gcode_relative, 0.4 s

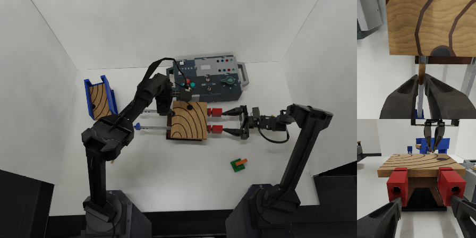R 351 -180 94, 8 100 -1, 100 -8 1, 66. L 416 82 126, -2 0 -100, -100 9 2, 6. Camera -20 32 1017, 39 -1 -92, -4 -100 -1

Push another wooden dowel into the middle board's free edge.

T1 G91 G1 X0.0 Y0.0 Z0.0 A0.0 B0.0 C0.0 S66.9
T2 G91 G1 X0.2 Y-0.1 Z-0.4 A0.1 B0.0 C-0.1 S0.0
